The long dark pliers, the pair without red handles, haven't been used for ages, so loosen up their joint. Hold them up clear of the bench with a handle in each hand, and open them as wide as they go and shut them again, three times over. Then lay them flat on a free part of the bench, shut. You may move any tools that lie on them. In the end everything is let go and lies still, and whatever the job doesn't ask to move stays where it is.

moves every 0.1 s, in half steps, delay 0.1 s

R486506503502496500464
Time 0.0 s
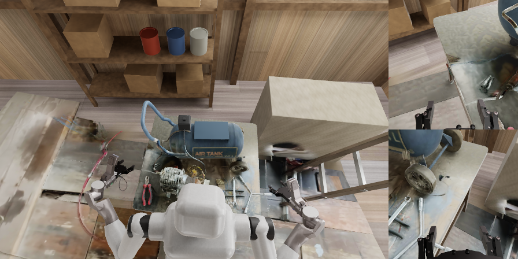C560 R611805337470559575593502536070e580779227 L394804368533558575591502459070e413789251

R472512506502492498464
R445524512504482496477e513476481
R421530518506474494495e524468476
R391546514505460490500
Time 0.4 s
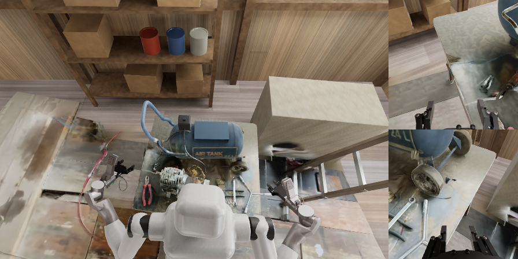C560 R604808339465557574590498544036e581777226 L394804368533558575591502459070e413789251

R373548518507450487500
R369546518509444485500e555484516
R371542518511440483500e573482531
R384544505506438479500
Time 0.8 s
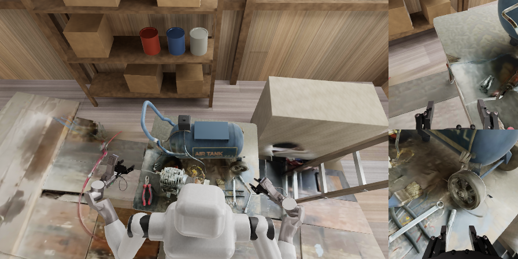C560 R579817343446557562567485573036e589774227 L394804368533558575591502459070e413789251

R396534506510438479500
R408526503510440477500
R418522498510440475500e578480578
R427514496510440475500e583470586
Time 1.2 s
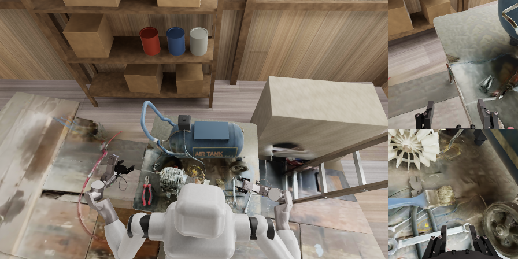C560 R558824344434564539526471592036e602773239 L394804368533558575591502459070e413789251

R439514489508438473500
R447508488510440473500
R453504492512442473500
R459498487512440473500e538474599
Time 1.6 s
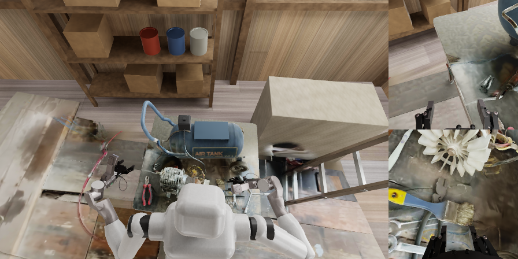C560 R546827341436575513478465591036e614770256 L394804368533558575591502459070e413789251

R463494487512440473500e530476600
R477494484514442469500
R475490484514442471500
R475488482512444475500
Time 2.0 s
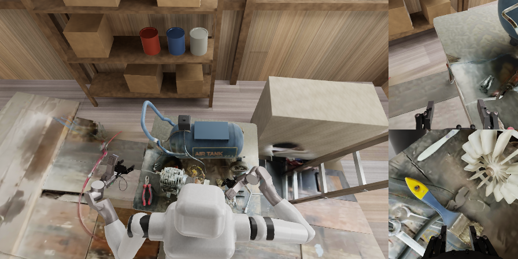C560 R541827336452588494435469569036e618767275 L394804368533558575591502459070e413789251

R479488482512446475500e520440605
R496490480512448473500e520424605
R505490484512452473500
R507492481512454473500
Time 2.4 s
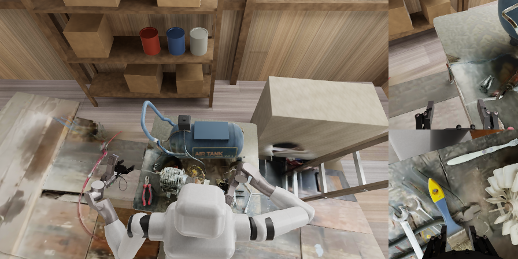C560 R537826331473595485409480537036e619758293 L394804368533558575591502459070e413789251

R504496480512452473500
R507502481512458477500
R509508485511464481500
R505516488505476488500e481470544
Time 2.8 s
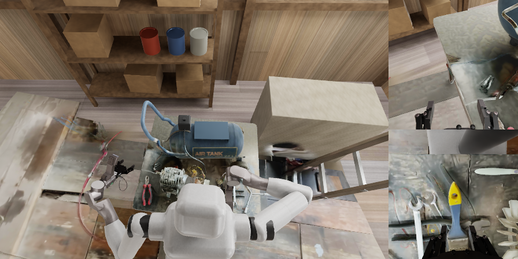C560 R538827326494599488400495507036e617747308 L394804368533558575591502459070e413789251

R502522494503486492500e484480531
R502514500502494496500
R502504500
hold
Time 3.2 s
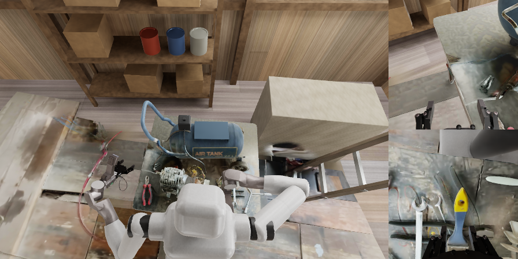C560 R539830325500599489400500497036e614744314 L394804368533558575591502459070e413789251

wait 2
R498498500496502500500
R498496500492504501500
R494500504484506499500
R492504505478508500500e477476536
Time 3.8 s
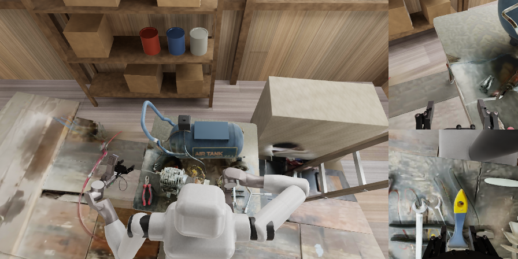C560 R539830324500599483400500499036e614743315 L394804368533558575591502459070e413789251

R493522509486506501500e477476536
R503536512496502498500
R502532502
R500522498
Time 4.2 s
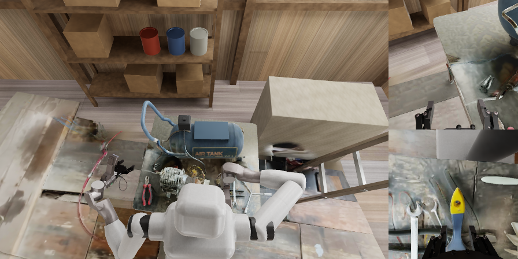C560 R538834325499597475400499503036e610741320 L394804368533558575591502459070e413789251

R498512498e489486515
R498504498e491482515
R502498504
hold
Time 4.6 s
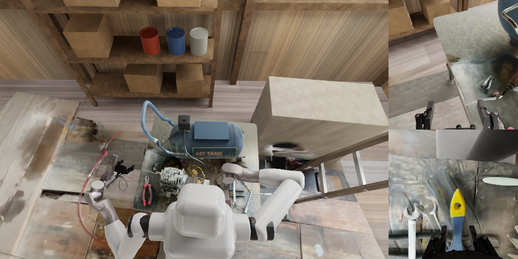C560 R538836325499597474400500503036e609740321 L394804368533558575591502459070e413789251

hold
hold
R498502500500500500490
R498506500500500500490
R500506500500500500494
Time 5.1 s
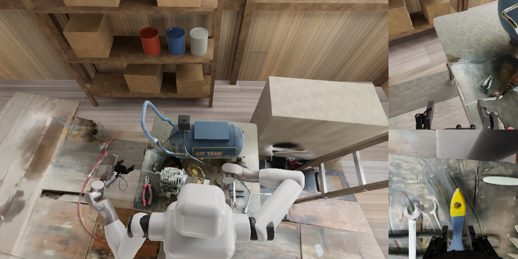C560 R538836325499597475400500503030e609739322 L394804368533558575591502459070e413789251

R500506498e487476517
R500506498e486470521
R504504506
R502506504
